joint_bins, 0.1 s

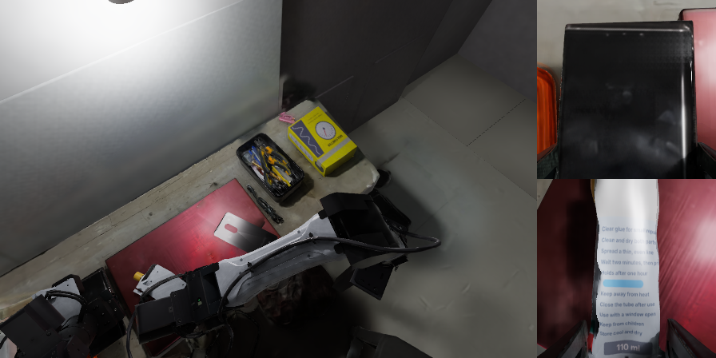R joints 51 121 96 -42 17 41, 352 39 75, 45 10 -89, 12 -99 -5, 49. L joints -16 122 93 -29 6 7, 504 153 63, 47 -23 -85, -41 -91 3, 79. Camera 152 3 759, 25 -41 -88, -86 -52 0

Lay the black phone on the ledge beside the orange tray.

128 129 127 129 128 128 94 128 128 129 127 128 128 155
